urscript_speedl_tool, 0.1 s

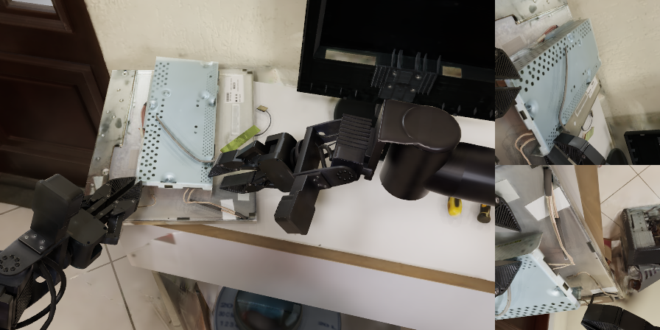R -46 669 441, -77 60 22, -56 -80 21, 29. L -189 634 394, 39 42 82, 84 19 -50, 8. Camera 707, 0 82 57, 100 0 0

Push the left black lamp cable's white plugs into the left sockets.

speedl(in_tool([0.005, -0.001, -0.002, 0.00, 0.00, 0.00]), a=5) # right
rq_move(185) # right
speedl(in_tool([-0.006, 0.024, -0.003, 0.43, -0.16, -0.51]), a=5) # left
rq_move(234) # left
